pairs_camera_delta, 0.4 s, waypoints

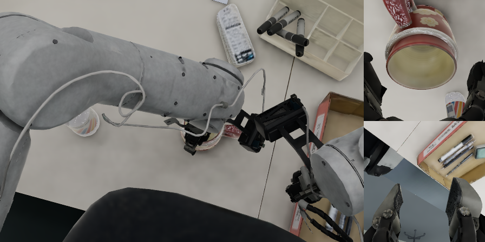R 202 97 717, 1 20 98, 88 -47 9, 59. L 43 9 947, 0 20 98, -45 88 -18, 109. Camera 1018, 0 -19 -98

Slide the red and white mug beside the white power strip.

R: position x=+0 y=+0 z=+0 grip=+1 | L: position x=+2 y=-1 z=+4 rotation rx=+0.5 ry=+0.2 rz=-0.2 grip=-40
